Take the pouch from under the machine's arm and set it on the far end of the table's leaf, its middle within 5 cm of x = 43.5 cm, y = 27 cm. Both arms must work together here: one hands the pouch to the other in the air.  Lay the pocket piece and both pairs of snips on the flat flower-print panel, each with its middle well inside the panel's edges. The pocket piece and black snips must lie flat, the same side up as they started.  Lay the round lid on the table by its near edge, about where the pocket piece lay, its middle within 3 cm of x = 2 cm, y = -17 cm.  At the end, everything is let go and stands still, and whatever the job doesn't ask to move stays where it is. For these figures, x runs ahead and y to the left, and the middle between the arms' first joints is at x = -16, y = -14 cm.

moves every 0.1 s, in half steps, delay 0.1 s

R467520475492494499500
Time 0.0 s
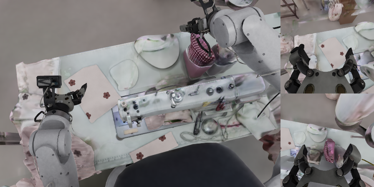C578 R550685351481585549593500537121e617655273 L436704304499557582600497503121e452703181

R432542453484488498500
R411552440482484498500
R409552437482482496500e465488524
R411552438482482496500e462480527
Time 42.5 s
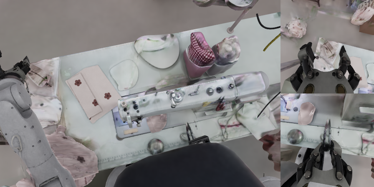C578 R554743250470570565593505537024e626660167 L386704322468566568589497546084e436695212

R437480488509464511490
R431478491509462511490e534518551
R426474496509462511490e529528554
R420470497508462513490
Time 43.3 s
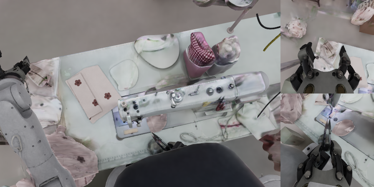C578 R525736245430558541558514580024e633670183 L386704322468566568589497546084e436695212

R411450498501464510490
R408444496497464508490e466578560
R404438495497464508490e449586566
R402430493497462506490
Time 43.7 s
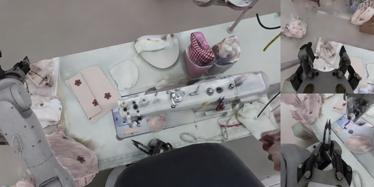C578 R508729242419557517534520592024e627684193 L386704322468566568589497546084e436695212

R402428493496464503490
R398422492494466501490
R394420490492466497490
R388424495497472494490
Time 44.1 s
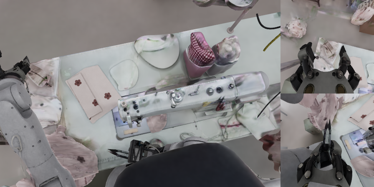C578 R488717237421560487506528596024e604702211 L386704322468566568589497546084e436695212

R383432503499476490490e343526634
R384462519504494488490e370502624
R393494544514512484490
R423524546514522484490
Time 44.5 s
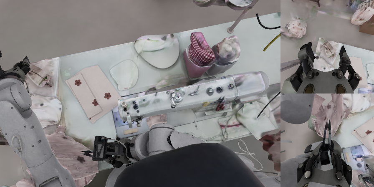C578 R469711241429568484505527596024e580707229 L386704322468566568589497546084e436695212

R445532547515528490490e461488535
R462544545513532490490e480490532
R469548548516532488490
R465548548513532490490
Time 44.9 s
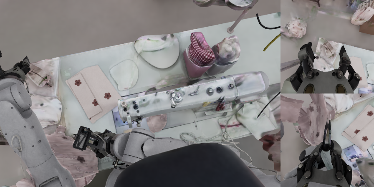C578 R459720251435576507529516594024e569705236 L386704322468566568589497546084e436695212

R461544547513532492490
R454544554513532492490e446486509
R446542559515530492490e436480512
R434534572523528497490
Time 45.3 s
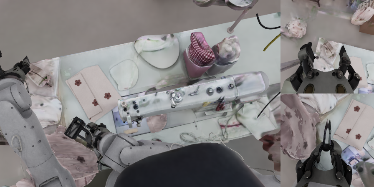C578 R452731263446579529552505585024e560703236 L386704322468566568589497546084e436695212

R426526573528524502490
R458520573526524501490
R490516571524528501490e465482503
R524514574522530499490e487492504
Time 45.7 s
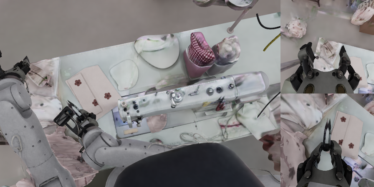C578 R443738281456571556571489570024e548698235 L386704322468566568589497546084e436695212

R545512573522530499490
R559514572520534499490
R571524570516534498490
R562524563512528498490
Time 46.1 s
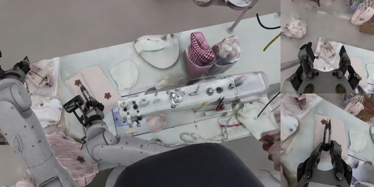C578 R452740294471563572583480551024e547698235 L386704322468566568589497546084e436695212

R553524556511524495490e489502474
R529522540506518497490e476496471
R510530519498514500490
R499514510498506500514e482490500 Le500500500
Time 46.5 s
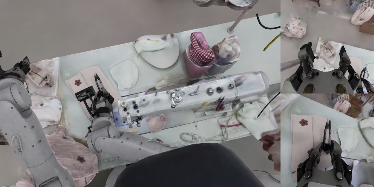C578 R462747305486559579590475535024e545698233 L386704322468566568589497546084e436695212

R495504507498502500514
R493496507500502502511e493494505 Le500500500
R493502507
R495498505
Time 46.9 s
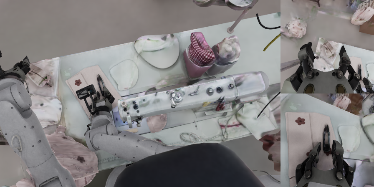C578 R461749306487560579591475534036e543696233 L386704322468566568589497546084e436695212

R497496504
R496494503
R496494501
R496492501
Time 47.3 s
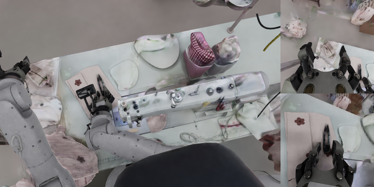C578 R461749306487560579591475534036e542696233 L386704322468566568589497546084e436695212

R496492501
R498494502
hold
hold
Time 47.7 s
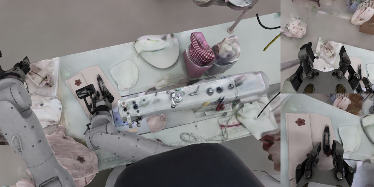C578 R461749306487560579591475534036e542696233 L386704322468566568589497546084e436695212

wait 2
R501474494
R502448486
R478426471495488505500
R459420456490474511500e521514491
